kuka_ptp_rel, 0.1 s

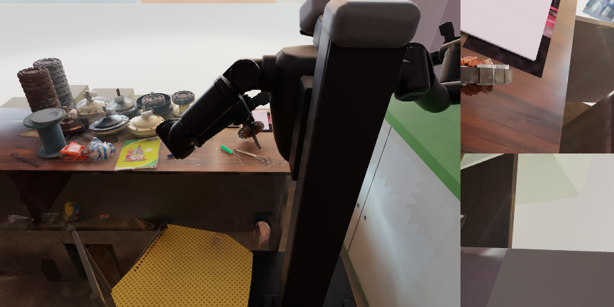R joints -47 -46 -12 -67 13 43 84, 593 -541 321, 70 42 -57, 50 -87 -3, 92. L joints 11 46 -21 -146 -24 59 -37, 401 176 109, 62 -31 -72, -77 -39 -50, 12. Camera -826 238 800, 82 3 -57, 4 -100 0

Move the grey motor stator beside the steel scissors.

L: PTP_REL {A1 0.07, A2 -0.29, A3 -0.35, A4 0.63, A5 -0.02, A6 -0.34, A7 0.20}
L: GRIP(0.0)
